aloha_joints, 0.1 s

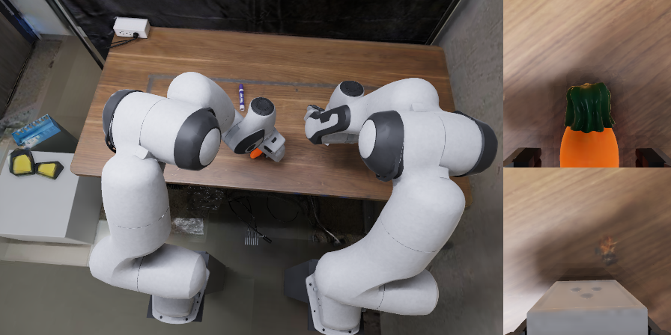R joints -6 29 7 -130 -6 159 77, 526 -230 39, -1 2 -100, -43 -90 -1, 52. L joints -7 31 -16 -132 25 159 36, 454 24 26, -1 1 -100, -58 -82 -1, 66. Camera -21 23 1046, 36 2 -93, 7 -100 1
[-0.130, 0.543, -0.272, -2.302, 0.431, 2.778, 0.626, 0.84, -0.101, 0.514, 0.121, -2.268, -0.113, 2.769, 1.343, 0.67]

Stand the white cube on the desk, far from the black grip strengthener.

[-0.139, 0.569, -0.257, -2.296, 0.445, 2.827, 0.616, 0.84, -0.074, 0.538, 0.092, -2.249, -0.140, 2.778, 1.364, 0.15]
